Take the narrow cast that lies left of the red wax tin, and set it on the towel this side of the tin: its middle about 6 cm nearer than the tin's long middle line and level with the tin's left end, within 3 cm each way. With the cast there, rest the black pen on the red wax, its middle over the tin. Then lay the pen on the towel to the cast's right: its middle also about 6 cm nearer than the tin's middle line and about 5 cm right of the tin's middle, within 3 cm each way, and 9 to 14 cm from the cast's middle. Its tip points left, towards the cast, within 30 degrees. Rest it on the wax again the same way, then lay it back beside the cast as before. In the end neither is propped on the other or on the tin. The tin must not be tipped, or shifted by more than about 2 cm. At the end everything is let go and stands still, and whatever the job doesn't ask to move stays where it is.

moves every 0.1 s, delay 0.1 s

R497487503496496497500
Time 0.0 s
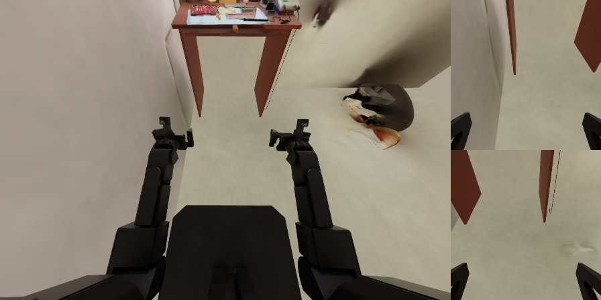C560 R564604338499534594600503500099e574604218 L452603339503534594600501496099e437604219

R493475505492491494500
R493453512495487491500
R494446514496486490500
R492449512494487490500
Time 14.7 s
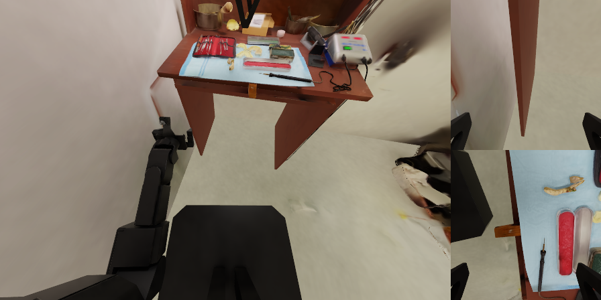C560 R513527359500600500524500597099e566471304 L451608341502534594600501497099e438608220

B519493505
B519493504
B519493504
B519493504
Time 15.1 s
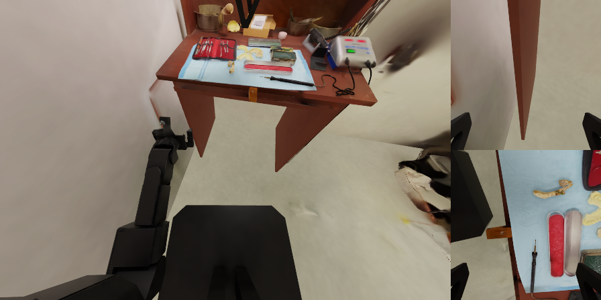C560 R515527358500600500524500597099e567472302 L453608340503534594600501497099e439608220

B519493504
B519493504
B519494504
B520494504
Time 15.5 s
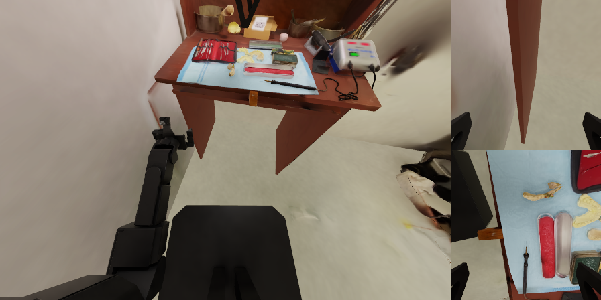C560 R514526361500600500524500597099e567470305 L452607342502534594600501497099e439607222

B520494504
B520493504
B519493504
B519493504
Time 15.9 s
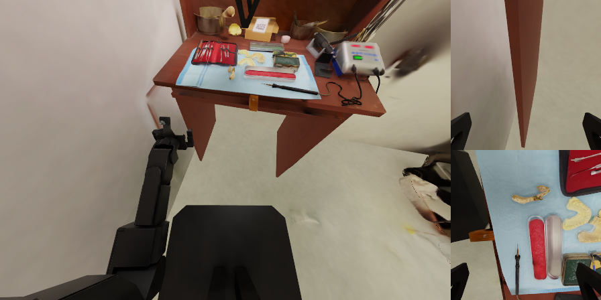C560 R515526358500600500524500597099e568470302 L453607339502534594600501497099e440607219

B519493504
B514495503
B510496502
B505497501
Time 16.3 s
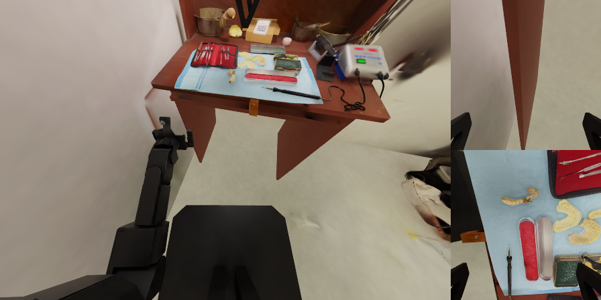C560 R513526357500600500524500597099e565470300 L451607339503534594600501497099e437607218

hold
hold
hold
R498506500500508500493
R496512500500516500493
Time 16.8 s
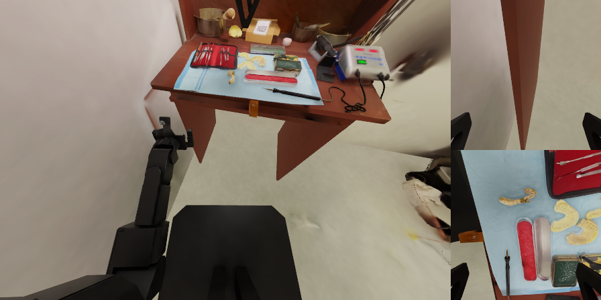C560 R513526358499600501531500595096e565470300 L450607338503534594600501496099e437607218

R495516496499517499489
R494518493498516499493
R493518493498516499488
R492518493499516499492e502508504
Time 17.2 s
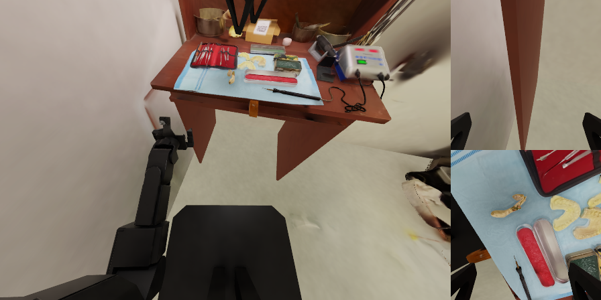C560 R513532358499600501557500582081e565470300 L450607338503534594600501496099e437607218

R490518492499515499488e501510506
R485519490498514502492
R488524491497516501488
R488523491497515500493
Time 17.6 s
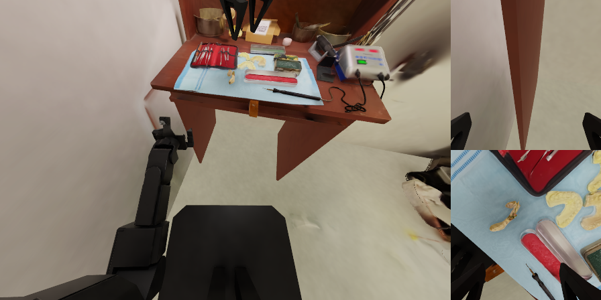C560 R511535359499600503579499562064e565472301 L450607338503534594600501496099e437607218

R487525490497515499489e494517510
R488527491497516499492e496521512
R484526490496514502488
R485521491497514501492
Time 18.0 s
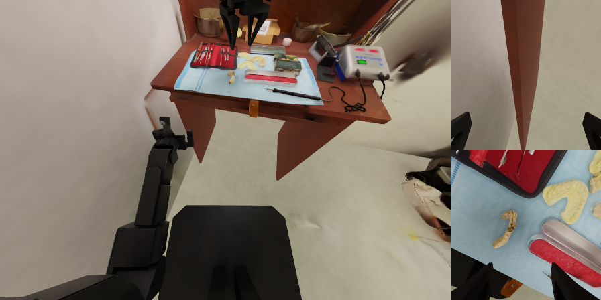C560 R510543358501600502593499538049e563476304 L450607338503534594600501496099e437607218

R484517492498513501495
R485518491498511501500e494519509
R487517492498509501500e497521510
R488514491497503502500
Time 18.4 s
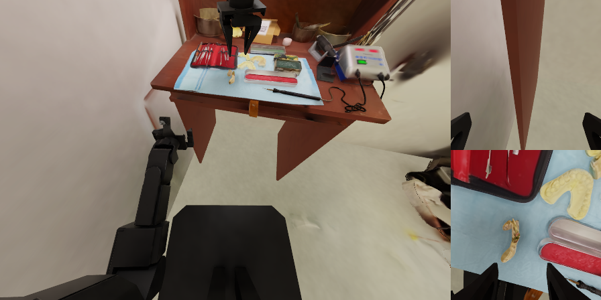C560 R508547358500600503598499517044e561479305 L450607338503534594600501496099e437607218

R489511492498503501500
R489510493498505500500
R487513492497506501500
R487515493498507501500e494517507
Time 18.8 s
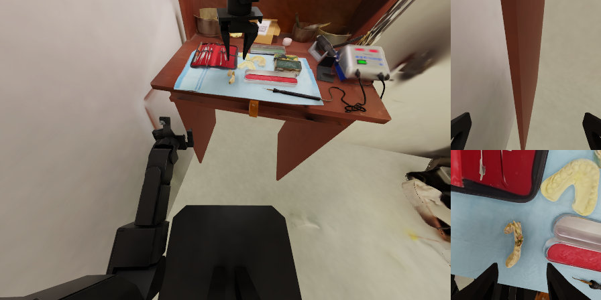C560 R507549358501600502600499510044e560482307 L450607338503534594600501496099e437607218

R491511495498504501500e498516506
R491508495498500502500
R493504496
R493503496
